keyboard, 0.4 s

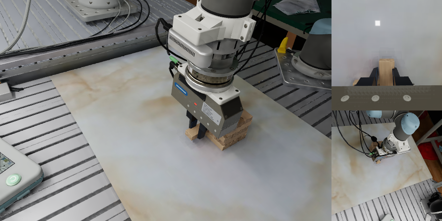R 93 412 397, -2 100 2, -57 -3 82, 23. Camera 443, 4 67 74, 100 -6 0

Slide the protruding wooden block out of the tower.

> a5 r1 w7 i5 j3 x5
